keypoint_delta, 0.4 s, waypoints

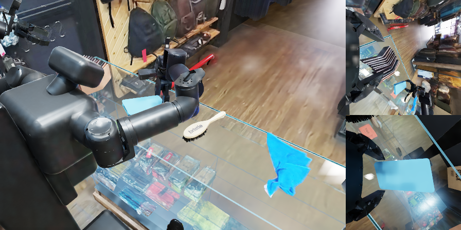R -63 839 964, -16 99 -5, -31 0 95, 103. L -606 595 1172, 77 58 27, 35 -3 -94, 103. Camera 845, 0 69 73, 100 0 0

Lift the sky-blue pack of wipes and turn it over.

R465504489500499499499499499
